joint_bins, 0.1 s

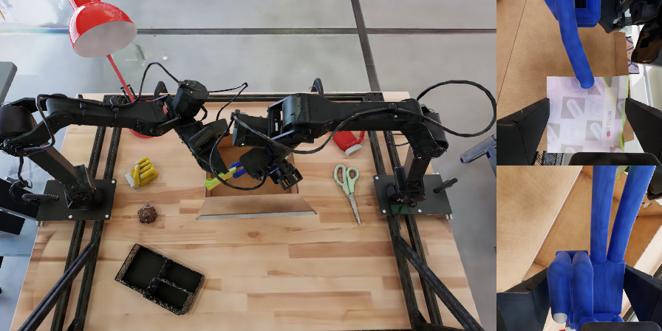R joints -2 112 109 -76 7 -36, 40 -47 190, 12 19 -97, 83 52 20, 60. L joints 24 95 55 7 72 -53, 2 54 212, -76 -63 -18, -19 -5 98, 71. Camera -253 8 834, 40 -2 -92, -2 -100 1

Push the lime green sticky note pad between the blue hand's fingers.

128 128 128 128 128 128 64 128 132 133 127 128 128 97
